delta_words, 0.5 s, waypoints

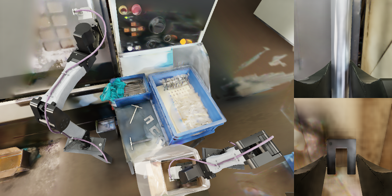R 243 996 43, -31 95 -7, -15 2 99, 50. L -242 507 671, -10 -2 99, 99 -10 9, 26. Camera 1043, 1 88 48, 100 -2 0

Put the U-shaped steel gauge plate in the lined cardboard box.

R left 15 up 9 near 3 ccw 1 tipleft 3 close 42 L right 18 down 2 away 4 cw 5 tipright 3 close 26
